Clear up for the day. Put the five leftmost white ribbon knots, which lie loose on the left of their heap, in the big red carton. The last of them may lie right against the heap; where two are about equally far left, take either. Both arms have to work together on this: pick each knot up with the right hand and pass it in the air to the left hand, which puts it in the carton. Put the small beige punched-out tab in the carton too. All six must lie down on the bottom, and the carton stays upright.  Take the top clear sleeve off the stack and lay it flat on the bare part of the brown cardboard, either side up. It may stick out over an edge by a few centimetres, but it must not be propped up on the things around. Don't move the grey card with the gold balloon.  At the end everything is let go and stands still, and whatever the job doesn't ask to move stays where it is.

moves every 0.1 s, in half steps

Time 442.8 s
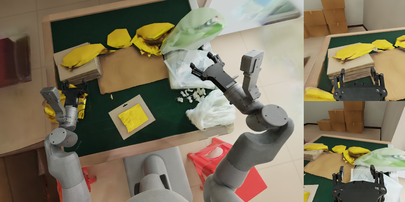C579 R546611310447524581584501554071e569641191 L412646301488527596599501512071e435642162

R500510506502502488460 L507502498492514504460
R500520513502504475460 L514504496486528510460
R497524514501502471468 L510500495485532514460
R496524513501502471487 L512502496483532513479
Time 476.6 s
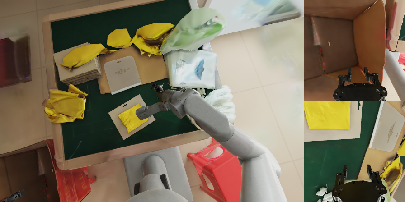C579 R507659291468589533447454571053e593620225 L357660176520596520590474534035e394555119

R562508491482512484500 L516452501503500492500
R573512495479512480500 L507468498
R568514491478512482500e537416540 L501490496
R571514494481512481500
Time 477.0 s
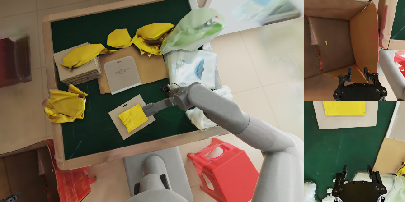C579 R520662288481596521449472581054e601605234 L358655176522595521590471534035e395553118

R570514494481512481500
R543508497487508487500
R537506502491506491500
R538508494488506492500e508460513
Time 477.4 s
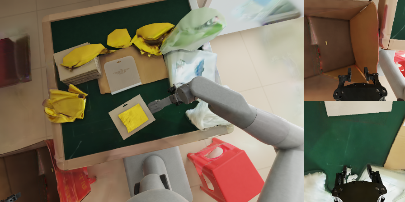C579 R529664286490599511452485586054e604596237 L358655176522595521590472534035e395553118

R544508496489508490500
R529504501494506492500
R520504498494504494500
R520504496491504495500e501472511
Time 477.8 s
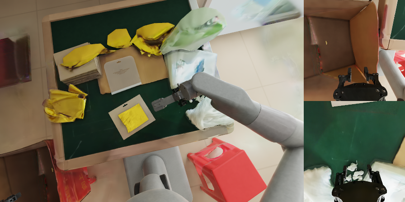C579 R534666285495600505454493589054e605591239 L358655176522595521590472534035e395553118

R522502499493504496500
R518502504497504495500 Le498492506
R515504499495504496500 Le498492506
R514504496495502496500e499474510
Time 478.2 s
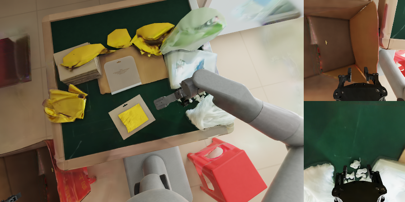C579 R538667285498600502456497590054e605589239 L358655176522595521590471534035e395552118

R513502498495502496500e501470511
R515498505
R507498504
hold
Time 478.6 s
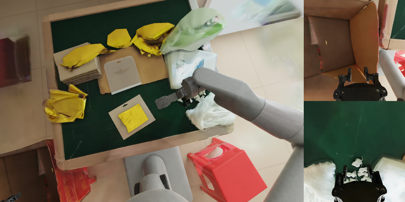C579 R540667284500600500457500590054e605585241 L358655176522595521590472534035e395552118

hold
hold
R502504501498502499492
R506510502498502499492
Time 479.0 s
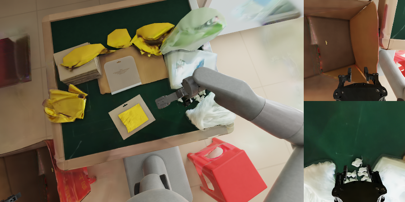C579 R540667285500600500457500590052e605585241 L358655176522595521590472534035e395552118

R504508501500502500495
R501510498e497480508
R501514496e497476509
R505506504
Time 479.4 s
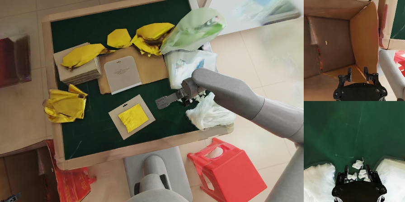C579 R540670284500600500458500591047e605582242 L358655176522595521590472534035e395552118

R503508503
R501510503
R501510498e495486509
R499512497e494484511
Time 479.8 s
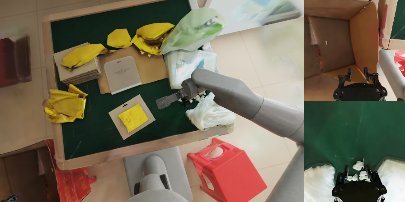C579 R541672284500600500458500591047e605581242 L358655176522595521590472534035e395552118

R501510503
R499508502
R498508499
R499510497
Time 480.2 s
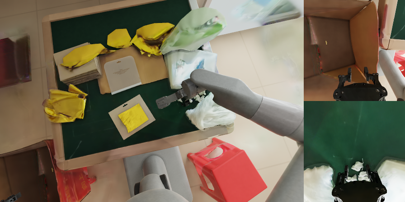C579 R541673285500600500458500591047e604580243 L358655176522595521590472534035e395552118

R499512497e493488508
R499512497e492486510
R501508503
R499508502
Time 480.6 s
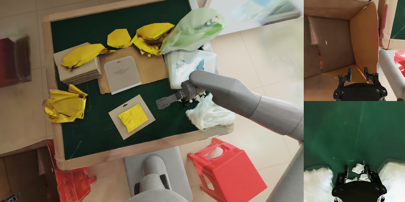C579 R541675285500600500458500591047e603579244 L358655176522595521590472534035e395552118

R498510499
R499512497
R499512497
R500500500
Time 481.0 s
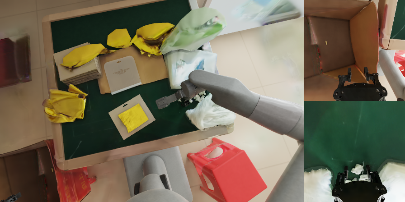C579 R541676285500600500459500591048e603579244 L358655176522595521590472534035e395552118

hold
R501500498
hold
R500498500500500500460
R500498500500500500460
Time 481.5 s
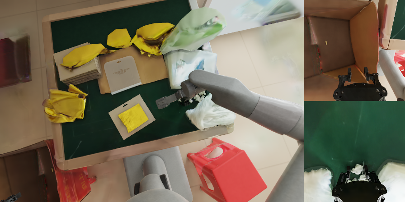C579 R541676285500600500458500591032e603579244 L358655176522595521590472534035e395552118

R500498500500500500464
R501498498500500500473
R501498498500500500473
R500498500500500500473e496486505
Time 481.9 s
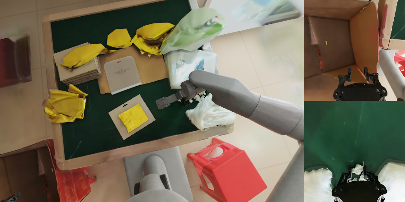C579 R541675285500600500458500591028e603579244 L358655176522595521590472534035e395552118

R500492500e498482506
R501486504
R498472499
R501462498
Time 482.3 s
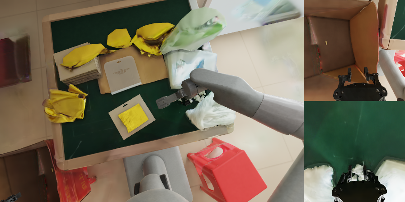C579 R541672285500600500458500591028e604576244 L358655176522595521590472534035e395552118

R496448499
R494442498
R491442497
R487446494e500462500
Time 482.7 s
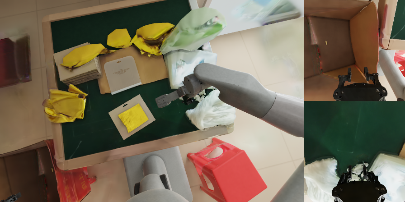C579 R540661284500600500458500591028e605572243 L358655176522595521590472534035e395552118

R482456490e496462505
R482464492
R485482493
R493496496
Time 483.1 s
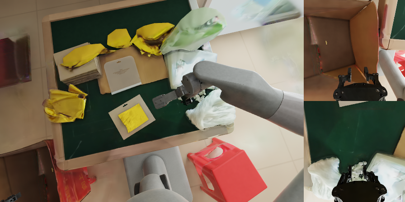C579 R537655283500600501458499591028e604568244 L358655176522595521590472534035e395552118

hold
hold
hold
hold
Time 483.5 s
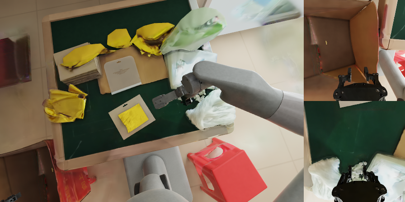C579 R537655283500600500458500591028e604567244 L358655176522595521590472534035e395552118

hold
hold
R480492485495500509490 L520498515503500491535
R459484470491500520490 L539496528506500483535
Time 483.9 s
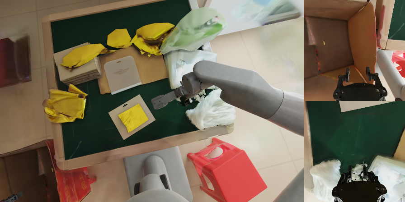C579 R534654281495600498458500591028e605568244 L361655178526594523588467534055e395553119

R449480464489500526490 L549496535507502479524
R449482462489500526490 L551494536507502479507
R447484461489500526490 L553494537507502479500
R447486461487500525490 L553496537507502479500
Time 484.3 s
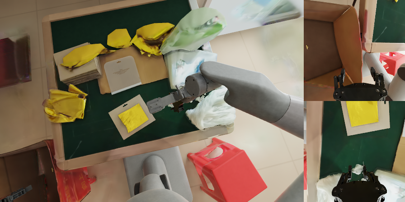C579 R524651274479597491458499591028e607569242 L369654184538589527584455531070e393554120

R447488463487500525490e506504496 L553496537508500477500
R444488465489500526490e504506495 L556496535508500477500
R446490465489500526490 L554496535507502479500
R445492463487500525490 L554494535507502479500e485504520
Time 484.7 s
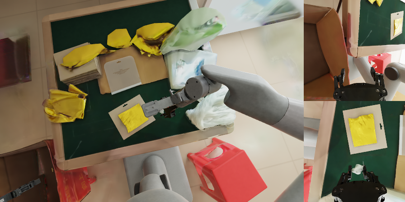C579 R512648267461590483458499591028e608571241 L380653191550580531576441528070e391556122

R444494465487500525490 L554494535508502477500e484504522
R442496466487498525490 L555498531505502478500
R440498465487498525490 L554496535505502478500
R439500467487500525490 L554496533506502477500
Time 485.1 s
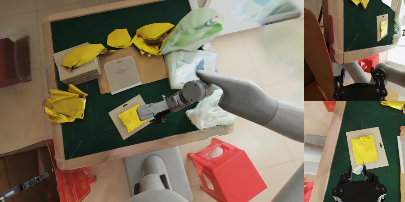C579 R498646259443578474458499591028e606575242 L392651199564569535565428524070e388558127

R439502467487500525490 L554496535508502477500
R439502467487500525490 L552496534507502479500
R441504468487500525490e486544504 L554494535507502479500
R441504468487500525490e484548503 L556494535508502477500
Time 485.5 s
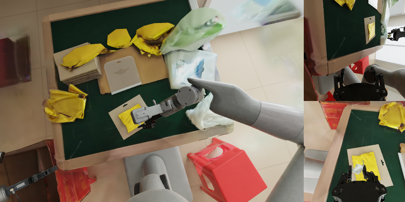C579 R486646253430564469458499591028e604582243 L402650206573556538553418520070e386562130

R439504467487500525490 L554494535508502477500
R439504467487500525490 L554496535507502479500
R439502467487500525490 L553496532505502478500
R439504467485498525490 L555496531505502478500
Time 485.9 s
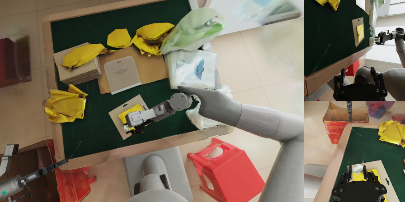C579 R475646248420549465459499591028e600589244 L411648213580544540542410515070e383566135

R439502467487498525490 L554494533508502477500
R439504469487500525490 L554494533508502477500
R439502467487500525490e464562494 L553496532505502478500
R439504467487500525490e459566491 L553496532505502478500
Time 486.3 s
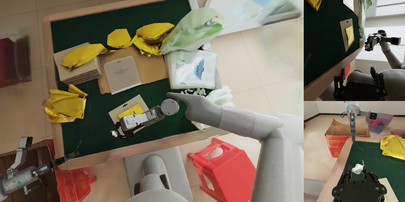C579 R461645241413528460458498591028e591600245 L423646221587527541526404510070e381572141

R439502467485500525490 L553496532507502479500
R441504470486500523490 L551498530507502479500
R462502481493500515490 L532500517503500486500
R470504484 L530500512500500494500
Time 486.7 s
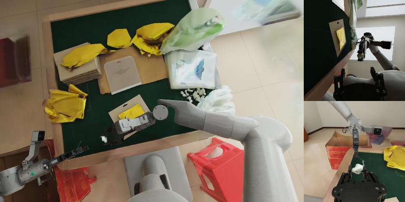C579 R451646236410514459458499591028e583609244 L431646226589516542515401506070e380577147

R468502487 L529500514501500496500
R466500482 L534498513502502494500
R475502485 L526500511
R480502489e487516494 L522500509
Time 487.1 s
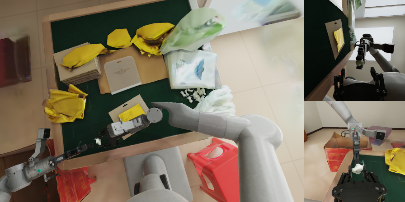C579 R445645234410514459458499591028e580610245 L435646228590514542513401506070e380578148

R484502491e490516492 L519498506
R486500491 L515498505
R487500494 L513498506
R489500496 L513498506
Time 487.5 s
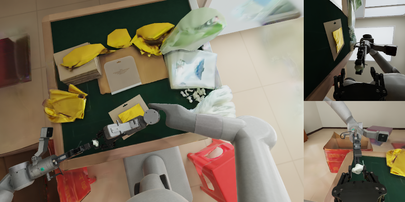C579 R442646232410514458458499591028e577612244 L438646230590514542513401506070e380579149

R489500494 L515498507
R487500494 L513498506
R493502496 L509498503
L506498502
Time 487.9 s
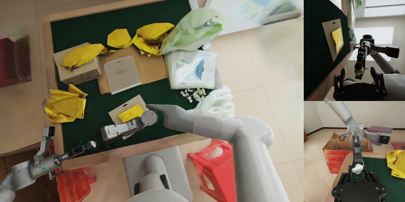C579 R440645231410514459458499591028e576613244 L440646230590514542513401506070e379579149

L504498501
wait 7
L503500499
L507502498
L511502499500502500477
L512502502500502500477
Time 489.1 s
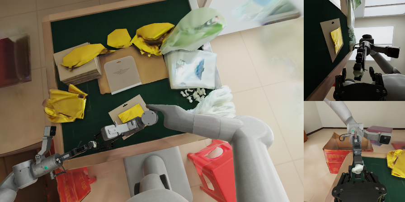C579 R440646231410514459458499591028e576613244 L442646231590514541513401505057e379579149

L508502501500500500460
L503500499500500500460
L499500497498500499460
L499502497498500499476
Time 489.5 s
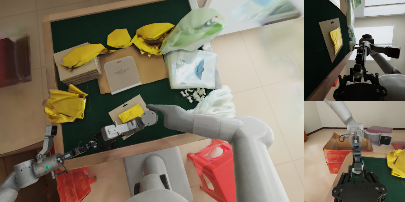C579 R440646231410514459458499591028e576613244 L442646231590513541512401505025e379579150

L499502497498500499476
L499500497500500500476
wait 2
R499500502500500500518
R499500502500500500518
R499500502500500500516
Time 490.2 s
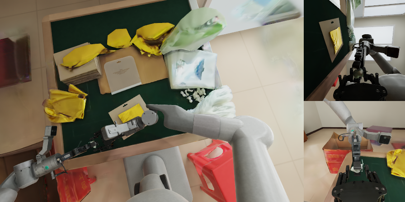C579 R440646231410514459458499591043e576613244 L442645231590513541512401505025e379579150

hold
hold
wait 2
R520498509 L480502491
R542498518498500499500 L458502482
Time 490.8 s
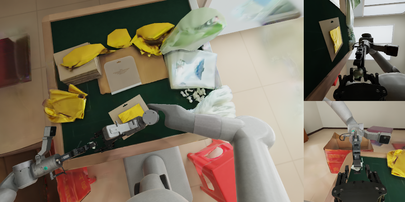C579 R443646232410513458458499591045e578612244 L440645229590513541512401505025e380579149

R559502530499504491506 L439504474496498505490
R563502532500506487506 L437504468494498511490
R565502534502508482500 L435504468494498517490
R566504535501510477500 L435504468495498522490
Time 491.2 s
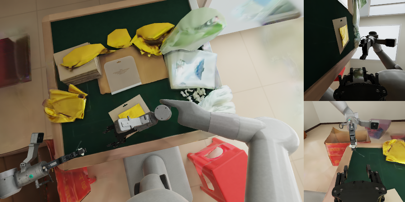C579 R455647238411523462462504592051e589606243 L428647222589522540521403509025e380574144

R566500535501512477500e559468482 L435502468495498522490
R565502534501512477500e556470477 L437500467495498522490
R565502532501512477500 L437500468495498522490
R566502530502510475500 L437500468495498522490
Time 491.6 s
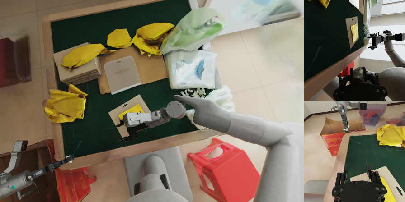C579 R467647243413537468469509595051e598600240 L417648216585536539534407513025e382569138

R565500534502512475500 L437502468495496522490
R565500534501512477500 L435502466495496522490
R565502534501512477500 L435502466495498522490
R565502534502510475500 L435500468495498522490
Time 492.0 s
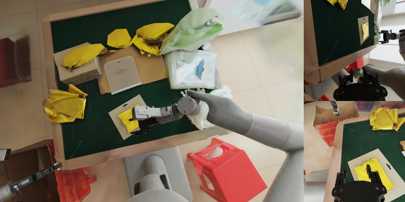C579 R480648250418552475479513597051e606592237 L405649208578550539547413517025e384564133

R565500534502510475500 L437500468493498521490
R565498534503510478500e527478475 L437500467493498521490
R565500532503512478500e525482477 L437500467495498522490e509474492
R566504530502512475500 L435502466495498522490e508472494
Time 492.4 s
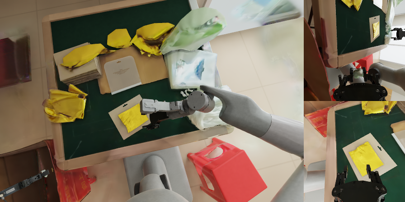C579 R495649257428567482490515598051e612586232 L391650200568564536561424522025e387559129

R565502532500510475500 L437506462493498521490
R565498534501510477500 L436504464493498521490
R564500536503512478500 L436504464495498522490
R566502535502512475500 L437504467494498523490
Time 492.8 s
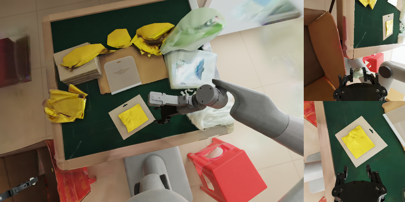C579 R508649263440579488500515599051e615582230 L378651192557575533571435526025e388556128

R565500532502510475500 L438510465492498525490
R565500534504510476500 L437514467492498523490
R565502534501512477500 L438520465494498523490
R565502532501512477500 L440522465494498525490
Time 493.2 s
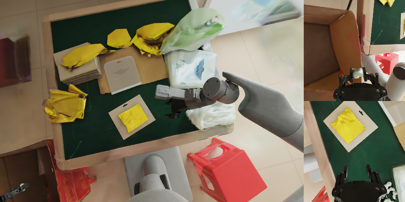C579 R520650269452587492508514599051e616579229 L367654186545584530580447529025e389554127

R566506535502512475500 L444528465491498527490
R565510532502512475500 L446532467491498527490
R563518532500512475500 L451538469492500523490
R562524529500512475500 L455542470493500521490
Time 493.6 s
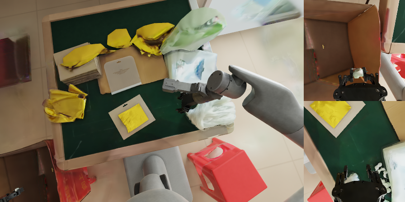C579 R533652275468595496519510598051e616577229 L356661179528593525588465532025e390554126

R558530528500512475500 L458548473494500519490
R555534525500512475500 L464552475493500515490
R551540523500510475500 L467558479494500513490
R549546523500510475500 L471560480494498513490
